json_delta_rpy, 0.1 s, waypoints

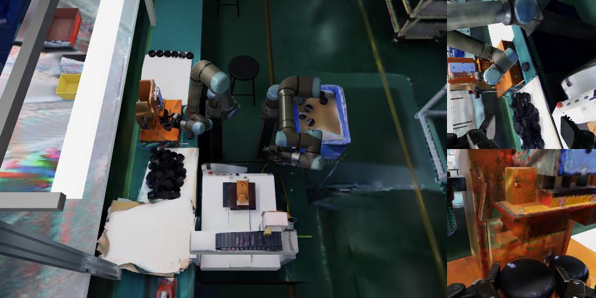R 199 -557 170, -43 -83 -35, -89 46 1, 61. L 570 88 415, -42 -73 -54, 27 47 -84, 75. Camera 1319 -154 1963, -45 0 -89, 0 100 0

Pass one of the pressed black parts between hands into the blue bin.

{"right": {"position": {"x": 19.8, "y": 40.0, "z": 31.8}, "rotation": {"roll": -0.9, "pitch": -0.1, "yaw": -0.2}, "grip": 0.55}, "left": {"rotation": {"roll": -0.2, "pitch": -0.1, "yaw": 0.3}}}
